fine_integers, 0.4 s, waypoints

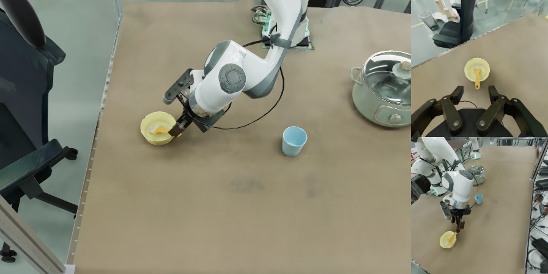R 528 -386 131, -25 -39 -88, -84 54 0, 64. Camera 1285 -299 1212, -55 -1 -84, -2 100 1
52754,-38612,13120,12985,-23639,3176,6360

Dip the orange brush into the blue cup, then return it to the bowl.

52515,-38446,13657,13046,-23510,3175,6335
